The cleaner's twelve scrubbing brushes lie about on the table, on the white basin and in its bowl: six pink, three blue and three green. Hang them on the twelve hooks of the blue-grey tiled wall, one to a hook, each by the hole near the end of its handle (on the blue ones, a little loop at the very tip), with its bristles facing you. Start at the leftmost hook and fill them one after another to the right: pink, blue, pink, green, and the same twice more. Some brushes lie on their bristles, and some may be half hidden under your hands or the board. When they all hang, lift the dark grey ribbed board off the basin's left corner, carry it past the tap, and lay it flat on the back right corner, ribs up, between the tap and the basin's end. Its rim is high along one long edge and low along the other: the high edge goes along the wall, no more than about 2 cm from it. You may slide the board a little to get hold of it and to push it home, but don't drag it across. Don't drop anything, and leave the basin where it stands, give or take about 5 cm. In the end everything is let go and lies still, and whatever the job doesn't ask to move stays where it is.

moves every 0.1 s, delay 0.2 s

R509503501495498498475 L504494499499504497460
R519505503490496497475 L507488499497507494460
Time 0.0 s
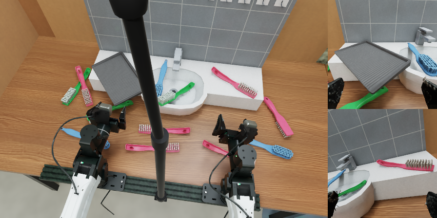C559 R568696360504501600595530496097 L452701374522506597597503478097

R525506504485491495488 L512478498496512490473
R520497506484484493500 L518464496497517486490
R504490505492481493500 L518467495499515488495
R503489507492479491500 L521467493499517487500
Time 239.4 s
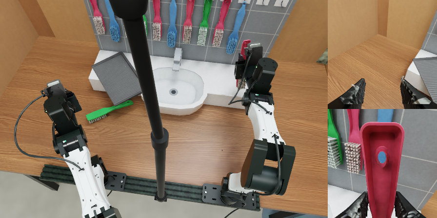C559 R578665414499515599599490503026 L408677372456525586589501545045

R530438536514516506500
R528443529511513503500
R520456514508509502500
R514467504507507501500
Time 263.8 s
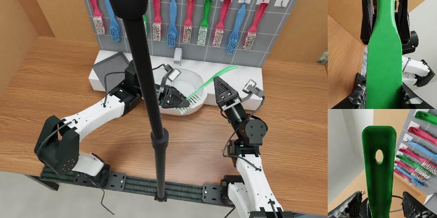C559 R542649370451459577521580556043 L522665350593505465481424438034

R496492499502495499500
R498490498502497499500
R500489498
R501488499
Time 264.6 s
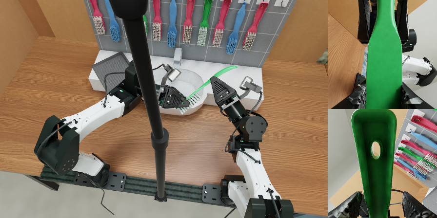C559 R539649371444460572518580558043 L522665350594505465482423439034

hold
hold
hold
hold
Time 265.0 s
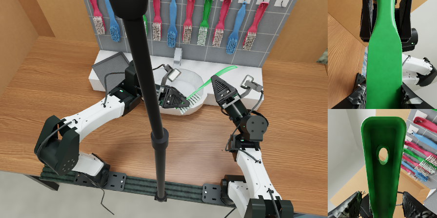C559 R540648371444460572518579558043 L522666350594505465482423439034

R500500500500500500495
R500500500500500500495
R500500500500500500492
R500500500500500500492
R500500500500500500492
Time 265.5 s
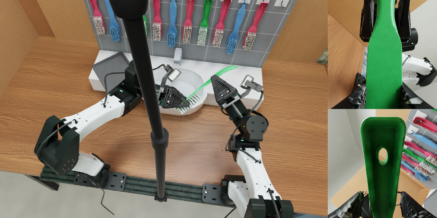C559 R540648371444460572518579558038 L522665350594505465481423439034

R500500500500500500492
R500500500500500500492
R500500500500500500492
R500500500501500500492
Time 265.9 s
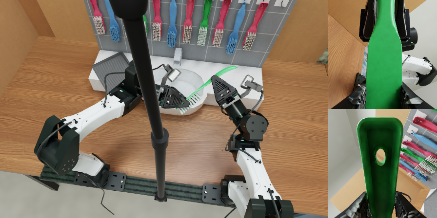C559 R540648371444460572518579558026 L522665350594505465481424438034

R500499500501500500495
R500500500500500500506
L500500500500500500522
L500500500500500500522
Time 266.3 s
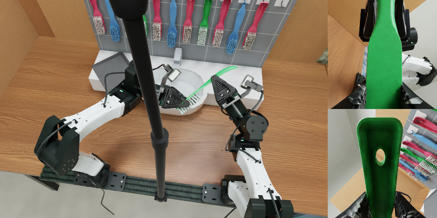C559 R540648371444460572518579558026 L522665350594505465481424438034

L500500500500500500512
hold
hold
hold
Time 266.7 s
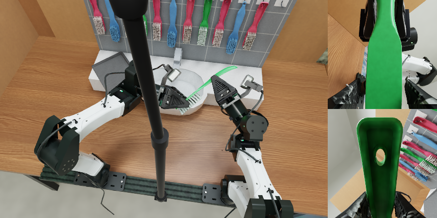C559 R540648371444460572518579558026 L522665350594505465481424438056

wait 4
L486499505
L472499510501499501500
L461499514503494503500
L459494514510491502500
L469488510516492498500
R508500506500504496500 L474490510521490499500
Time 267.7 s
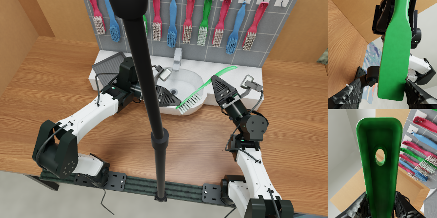C559 R540648371444460572518579558026 L513669353595510469491417445056

R516501512499508493500 L474495510518486503500
R524502519499512487500 L471498513518481506500
R528502523499514482500 L471499516518479508500
R531502525499515479500 L470504517516478510500
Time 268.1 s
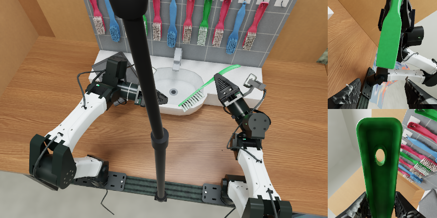C559 R544648374447464576524580555026 L503667356597515482500424435056

R531501524501515477500 L470508519513477511500
R531501524501515475500 L469510519512476512500
R531502525501516475500 L468512518510475512500
R532501525501516474500 L467516518508475513500
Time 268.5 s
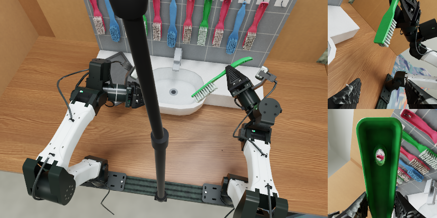C559 R556650382456478587546578543026 L494666359597523507521437426056

R533500526501517474500 L466519518506475513500
R537500527501518475500 L465519519505475512500
R539501528501519475500 L465519518505475512500
R540502528500520475500 L464519518505474512500
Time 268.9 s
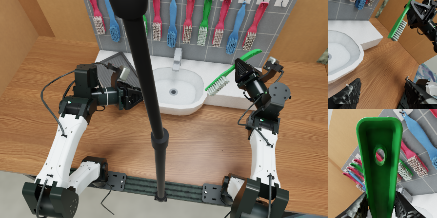C559 R567651390466490594568567532026 L484667363589530533544449426056

R541502528499520475500 L463519517505474512500
R542502528499521475500 L462519518505474512500
R543502528498521475500 L461517518505473512500
R543504528497521475500 L461516519505473511500
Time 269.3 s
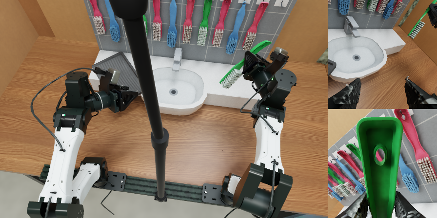C559 R578651399482498598585550517026 L474669367576534556565462435056

R544504528497521475500 L460516519505473511500
R544504527497521476500 L458516518505472511500
R544504526496522476500 L457517517505472511500
R540499529496519479500 L459516516504473510500
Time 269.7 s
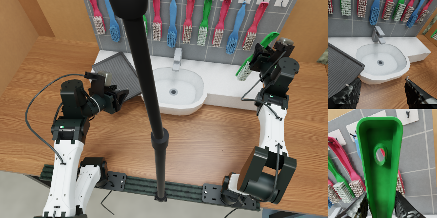C559 R590651408501503600596529499026 L465671371557533575582476448056

R535493532497517481500 L461515515503474509500
R528492529497514484500 L465514513502478508500
R518491527497509489500 L467514511502479507500
R507490524498505493500 L470513509502481507500
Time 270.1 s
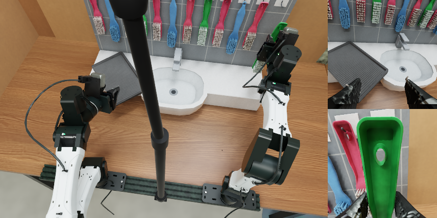C559 R603649418519503598598510481026 L455672375536530588593487466056

R500488523499502496500 L472513508502482507500
R497491519499501497500 L476512507501484506500
R497497512 L478512506501486505500
R497502507 L480511505501487505500
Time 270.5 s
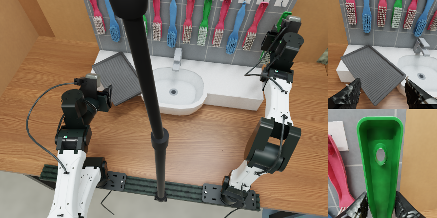C559 R607645425525503597597504475026 L448674377520527594598494481056

R497505505 L481511504500488504500
R496504505 L483510504499489504500
R496505505 L487510503499492503500
R496504505 L491509502498494502500
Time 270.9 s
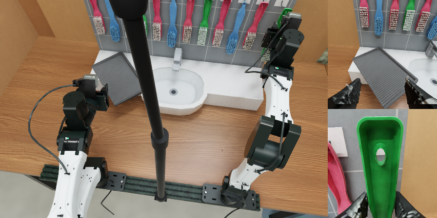C559 R607643426525503597597503475026 L443674379510524597600498490056

R497504504 L494510501498495501500
R498503503 L495509501498496501500
R500500504 L495509501498496500500
R501497506 L495509501498497500500
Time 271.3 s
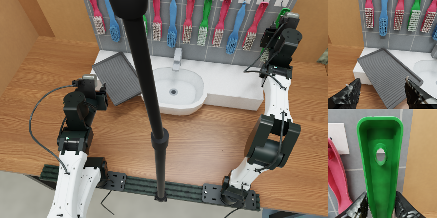C559 R606644427525504597597502475026 L442674379506523597600500494056

R501497507 L496507501498497500500
R500499506 L497504500
R500500503 L498502500
hold
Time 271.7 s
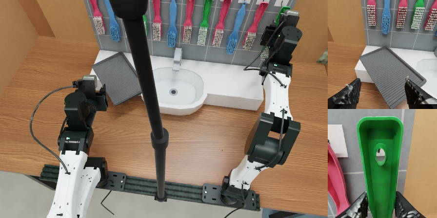C559 R606644429525504597597502474026 L441676379504524597600501496056

hold
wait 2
R501500503499500498500
R502500506499500496500
R502500506499500495500
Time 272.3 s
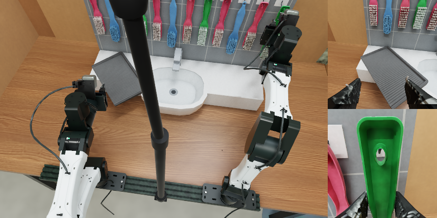C559 R606644430525504597597502475026 L440676379502525597600501497056

R502501507499500495500
R502500507500500496500
R502499506500500497500
R502500506
